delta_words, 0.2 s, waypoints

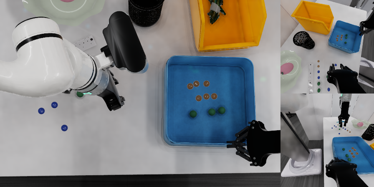R 218 799 71, -67 74 2, 2 -1 100, 3. L -25 757 174, 24 97 8, 35 -1 -94, 27. Camera 850, 3 98 22, 100 -3 0

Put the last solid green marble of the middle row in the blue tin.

R right 0 ccw 1 close 3 L left 83 down 45 away 12 tipnear 2 ccw 4 tipleft 7 open 1
